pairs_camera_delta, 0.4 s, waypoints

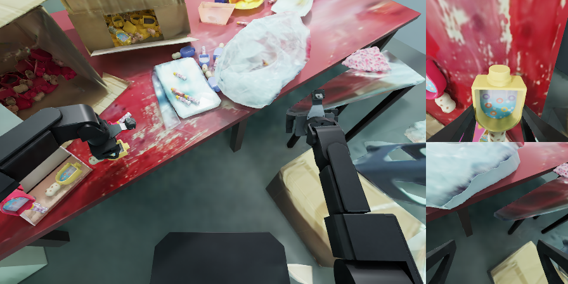R 308 -90 636, 11 -46 88, 99 -6 -16, 99. L -327 26 615, -6 46 89, 52 77 -37, 50. Base. Camera 618, -1 -51 -86

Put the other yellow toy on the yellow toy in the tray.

R: position x=+0 y=+0 z=+0 rotation rx=+0.0 ry=+0.0 rz=+0.1 grip=-1 | L: position x=-69 y=+98 z=-51 rotation rx=+4.4 ry=-14.7 rz=-19.8 grip=-7 | base forward=+0 left=+0 turn_left=+0.0
